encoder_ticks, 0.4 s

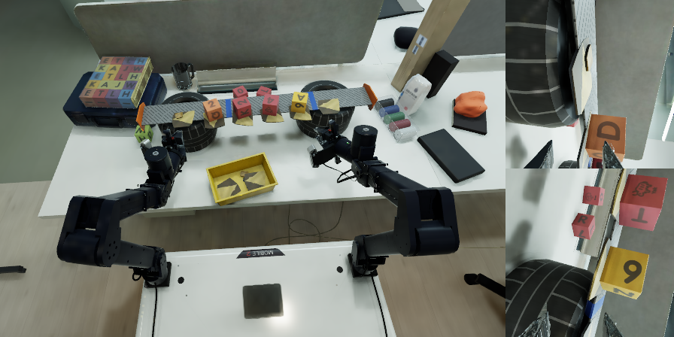R joints 0 74 33 20 -29 -106, 379 -212 160, 80 50 -33, 24 25 94, 32. L joints -11 77 26 42 -3 -88, 391 236 164, 97 -12 -19, 18 -4 98, 31. Camera -197 9 858, 55 0 -84, -4 -100 -3
2044,2889,2428,2278,1717,837,32,1924,2923,2340,2529,2016,1044,31

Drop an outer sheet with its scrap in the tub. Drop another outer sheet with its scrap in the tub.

1998,2926,2399,2444,1779,931,32,1929,2946,2341,2591,1998,1034,32
